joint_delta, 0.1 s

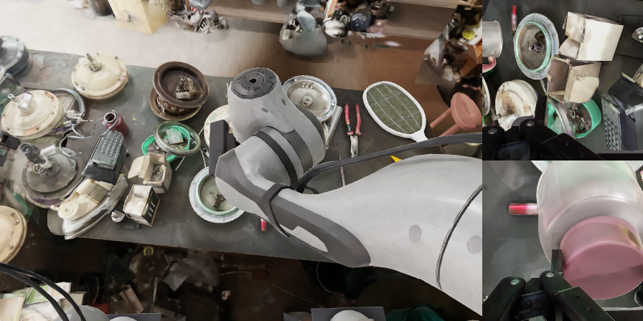R joints 16 -5 17 -135 -4 126 127, 401 -63 205, -1 -11 -99, 100 0 -1, 61. L joints 50 0 -11 -113 -27 79 40, 395 465 338, -11 -67 -74, -10 75 -66, 85. Camera 131 9 859, 42 -3 -91, -2 -100 3

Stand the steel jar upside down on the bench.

R490475492469481500494460 L500500500500500500500499
